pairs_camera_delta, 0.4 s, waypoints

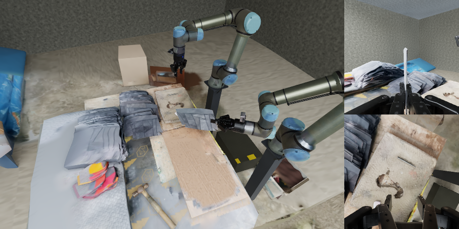R 46 -296 1422, 0 72 70, 75 -46 47, 48. L 236 35 1125, -94 -19 27, 33 -63 70, 5. Camera 1057, 0 -72 -70

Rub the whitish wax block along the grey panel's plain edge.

R: position x=+0 y=+0 z=-1 rotation rx=+0.1 ry=-0.4 rz=-0.5 grip=+1 | L: position x=-47 y=-28 z=+5 rotation rx=-8.4 ry=+1.2 rz=+2.5 grip=-4
